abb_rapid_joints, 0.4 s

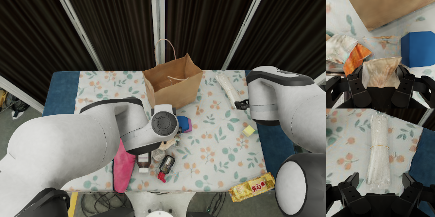R joints -14 22 4 -128 70 163 -148, 589 -359 82, 45 22 -87, 44 -90 0, 79. L joints -11 16 -16 -142 41 163 -116, 430 -6 57, 20 2 -98, 10 -99 0, 62. Camera 192 -31 887, 39 4 -92, 5 -100 -2
T_ROB_R: MoveAbsJ [-13.9,21.9,4.1,-127.7,70.4,163.4,-147.6], vmax, fine, tool0;
T_ROB_R: g_MoveTo 78.8;
T_ROB_L: MoveAbsJ [-11.5,15.9,-16.5,-141.9,40.5,163.3,-116.3], vmax, fine, tool0;
T_ROB_L: g_MoveTo 61.6;

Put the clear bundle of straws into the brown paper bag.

T_ROB_R: g_MoveTo 78.5;
T_ROB_L: MoveAbsJ [-11.6,15.6,-16.6,-141.9,40.2,162.5,-116.6], vmax, fine, tool0;
